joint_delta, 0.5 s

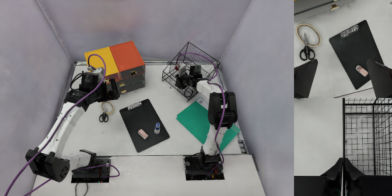R joints 4 112 76 -9 -27 -24, 486 -203 97, 60 50 -62, 64 -77 -1, 5. L joints -17 70 71 -46 4 -22, 303 194 249, 66 -26 -71, -6 -95 30, 90. Camera -162 9 970, 53 -1 -85, -2 -100 0

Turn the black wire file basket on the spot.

R527504507526573574495
